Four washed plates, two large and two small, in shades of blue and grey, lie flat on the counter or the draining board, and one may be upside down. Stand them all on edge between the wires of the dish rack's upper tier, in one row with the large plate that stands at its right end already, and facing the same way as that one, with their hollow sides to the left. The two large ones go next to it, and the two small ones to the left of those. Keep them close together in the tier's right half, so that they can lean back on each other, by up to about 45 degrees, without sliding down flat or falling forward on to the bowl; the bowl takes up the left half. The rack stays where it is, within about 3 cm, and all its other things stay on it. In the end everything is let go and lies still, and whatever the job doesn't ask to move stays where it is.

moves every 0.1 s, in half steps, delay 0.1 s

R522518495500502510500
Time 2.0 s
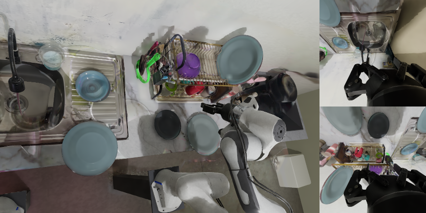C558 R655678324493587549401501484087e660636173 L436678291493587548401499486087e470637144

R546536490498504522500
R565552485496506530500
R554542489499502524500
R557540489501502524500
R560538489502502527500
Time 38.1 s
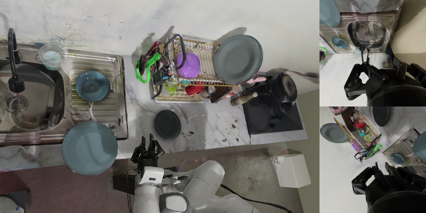C558 R586694283517544588440576474033e684635182 L436678291493587548401499486087e470637144

R442542451510490487500
R440542450510490487500
R437544448510492487500
R432550441512490484500
R442542451507494488500
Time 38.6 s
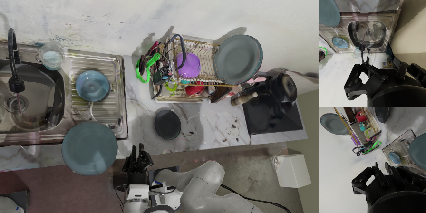C558 R579703274512532594450583477033e678633182 L436678291493587548401499486087e470637144

R441544449508494486500
R439548445508494486500
R434556435512492484500
R444544445507494488500
R443546443506494489500
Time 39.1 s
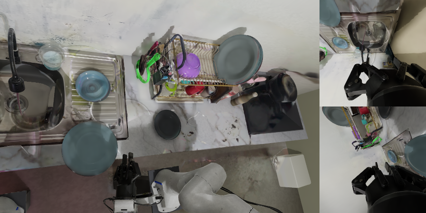C558 R572712265507521598461590483033e666632178 L436678291493587548401499486087e470637144

R441546439507494488500
R436554432510492487500
R445542441507494491500
R443542440509494492500
R440542437510492490500
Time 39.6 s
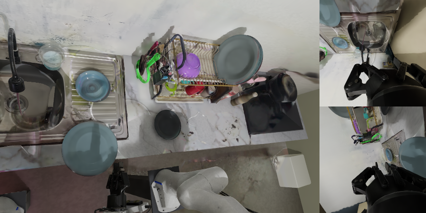C558 R567722258502513599471595488033e655635174 L436678291493587548401499486087e470637144

R436550429513490490500
R445536441511492493500
R443540440513492493500
R444544435515492491500
R441556426514492488500
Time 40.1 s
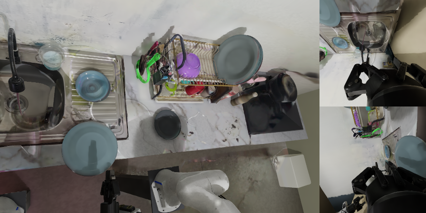C558 R560732249494504600481598495033e648644166 L436678291493587548401499486087e470637144

R448544436510494490500
R447548435511494489500
R446552432513494487500
R446558427511494486500
R451550433509496489500
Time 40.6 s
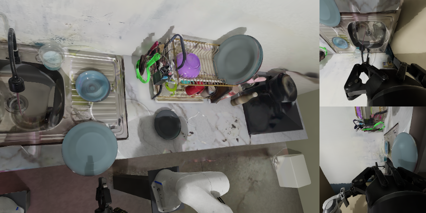C558 R555742241485495599490599504033e645657160 L436678291493587548401499486087e470637144

R453546437507496491500
R456538443506498492500
R461536446505498494500
R464532449504500495500
R467526451501500496500
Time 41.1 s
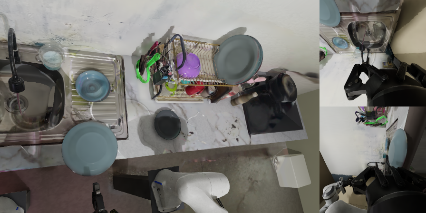C558 R551751235479488597497599512033e643668156 L436678291493587548401499486087e470637144

R470520454500502497500
R472516455498502499500
R473514456497504498500
R475514457497504498500
R475516457
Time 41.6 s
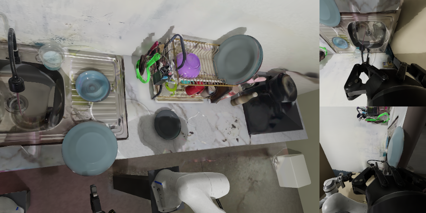C558 R549755233475485596500599516033e643674154 L436678291493587548401499486087e470637144

R475512460494504501500
R478506463494504501500
R479502465493504502500
R482500465493506502500
R482498465493506502500
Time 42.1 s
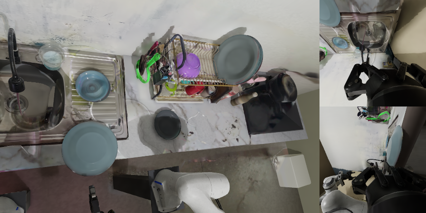C558 R548757232474484595501598517033e642676154 L436678291493587548401499486087e470637144

R483498466493506502500
R484500469493504502500
R488500480493504502500
R493498489494502501500
R498496496
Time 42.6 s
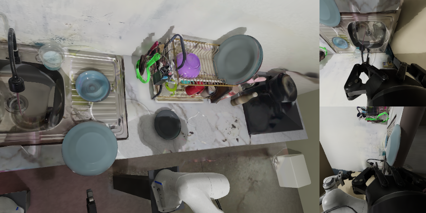C558 R546757228476485596500599515033e641677154 L436678291493587548401499486087e470637144

R503494500
R504494501
R504496501
R505496504
R505496504
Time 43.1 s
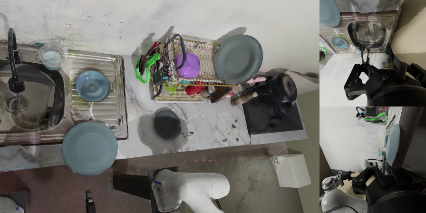C558 R545757227477487596500599514033e640676154 L436678291493587548401499486087e470637144

R503498505
hold
hold
hold
hold
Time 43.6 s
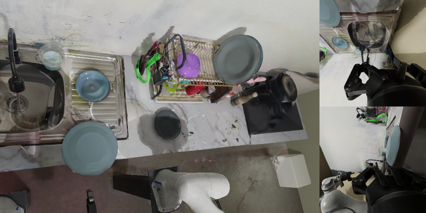C558 R546757228477487596501599514033e640675154 L436678291493587548401499486087e470637144

R497500498
hold
hold
hold
hold
hold
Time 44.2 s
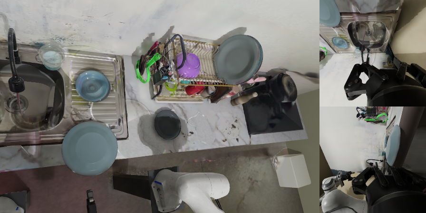C558 R546757228477487596501599514033e641675154 L436678291493587548401499486087e470637144

hold
hold
R497520513502500501506
R496538528502500501506
R496556540502500501510
R496570550502502501505
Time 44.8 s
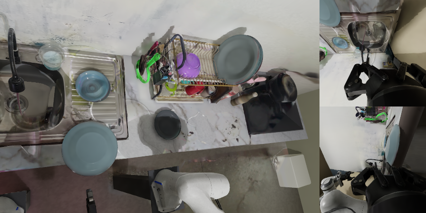C558 R545758229476487596502599513039e640676154 L436678291493587548401499486087e470637144

R498576554502502504508
R498576554
R498568552501502506507
R496562550501502506500
R497548549501502506500
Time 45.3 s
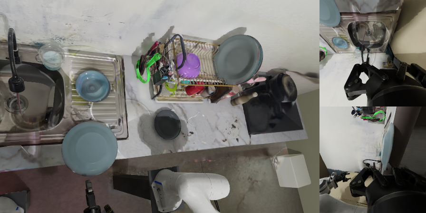C558 R545767239475487596503599514050e636684154 L436678291493587548401499486087e470637144

R500536548499502507500
R503526548499502507500
R504518549498502506500
R505512552
R502506552
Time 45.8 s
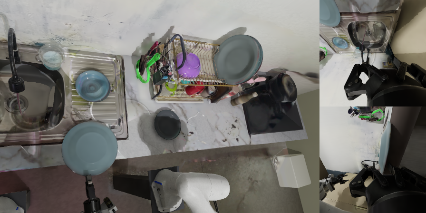C558 R545771247476487596502599514051e634688154 L436678291493587548401499486087e470637144

R499504540
R499504527
R496506515502500504460
R495506509502500504460
R495508506502500504460
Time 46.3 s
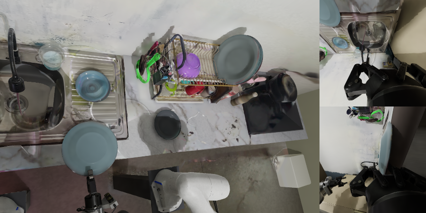C558 R546771251477488596502599513043e633689154 L436678291493587548401499486087e470637144

R495508506502500504461
R495508506502500504471
R496508505500500503480
R496506502502500501489
R498508499500500500493
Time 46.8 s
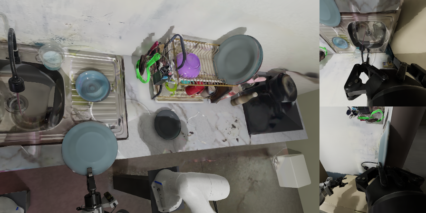C558 R545771253477486596500599514007e633690154 L436678291493587548401499486087e470637144

R498508496498500499493
R499508494498500499493
R499508494
R501508496
R501508496
R501508496
R501484498496500499493
R500462503493500499493
R501432511476500499493
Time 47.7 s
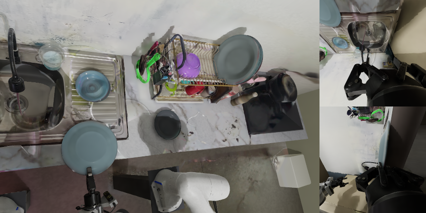C558 R545771253477485596500599515006e632689155 L436678291493587548401499486087e470637144

R504406518460500499494
R512388527447500499495
R528374535441502497495
R544370547442506495495
R557376557442506493495
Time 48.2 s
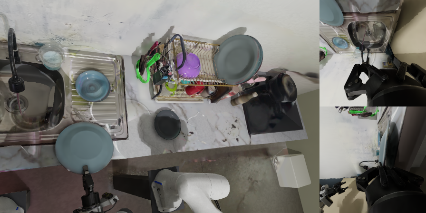C558 R538757255473507596496600492005e634671157 L436678291493587548401499486087e470637144

R562388567442506490495
R564400571443504488495
R563414575443504488495e553330613
R562424577443504488495
R558436579443502488495
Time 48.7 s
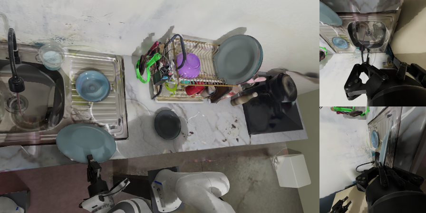C558 R539736266474539588494591458005e640640171 L436678291493587548401499486087e470637144

R551444578445500489495
R553442565449504490495
R557438550455508493495
R580432525462518496495
R603424505470528496495
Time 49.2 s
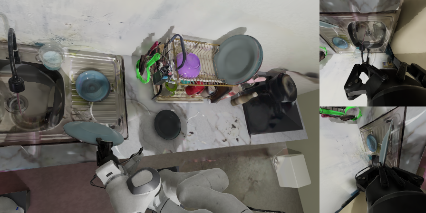C558 R544721282477564573490573433005e648621192 L436678291493587548401499486087e470637144

R590446489481520495495
R566468481491510495495
R544486483
R536496490
R532498495501498493495
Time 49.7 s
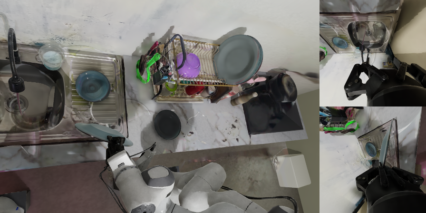C558 R553713282484572568481565426005e662617198 L436678291493587548401499486087e470637144

R531498496501498493495
R525496497502496494495
R518494496
R510494497
R503496500
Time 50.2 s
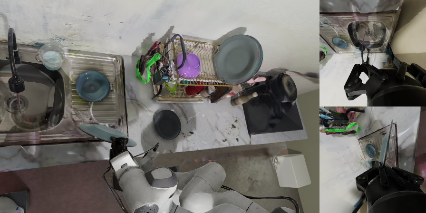C558 R556713281486572568484566426005e665618197 L436678291493587548401499486087e470637144

hold
R496502502
R496504502
R496504502
R532476505493514502495
R568448510488526506495
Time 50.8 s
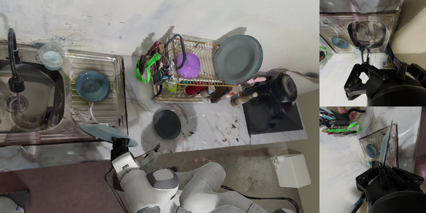C558 R557712281486572568484566427005e668620196 L436678291493587548401499486087e470637144

R598422514485536509495
R614402514486540512495
R621398514489540514495
R626400515489540514495
R626404521490540515495
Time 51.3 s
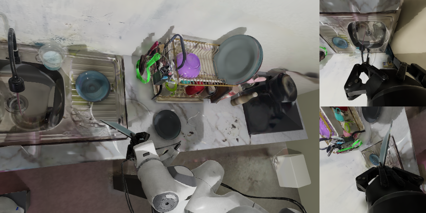C558 R575700285499579561463557426005e682626194 L436678291493587548401499486087e470637144

R627408523490542515495
R624410527490542515495
R623408531490544515495
R623406538490544515495
R623406544490546515495
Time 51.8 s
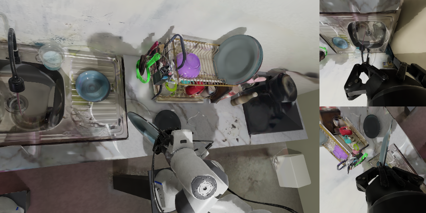C558 R597686288506584554442547433005e694638187 L436678291493587548401499486087e470637144

R622406548492546517495
R620406551493546515495
R607414551496542512495
R597422551497540510495
R589428552499536507495
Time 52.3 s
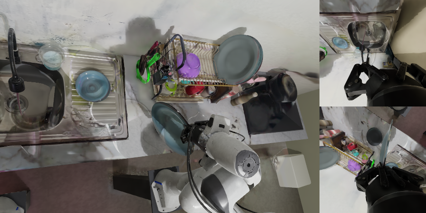C558 R621671295509589544420533450005e692644179 L436678291493587548401499486087e470637144

R563446542500528503495
R564446545502526501495
R566444549499528502495
R575438557498532503495
R559448551499528502495
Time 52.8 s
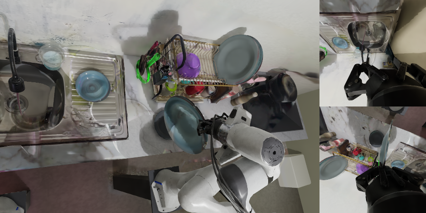C558 R634663299509591541411526462005e687644176 L436678291493587548401499486087e470637144

R562446557500528500495
R565446559498528499495
R576440565497532500495
R561450555497526500495
R563448560498524499495
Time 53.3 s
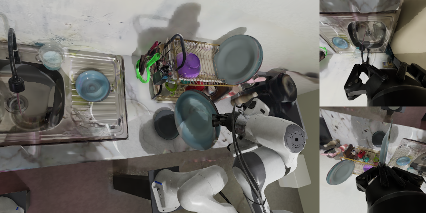C558 R645656304509592538406521473005e683640177 L436678291493587548401499486087e470637144

R564448564500520497495
R575442569498520496495
R560452560499516494495
R563450565498514493495
R565450569499510492495
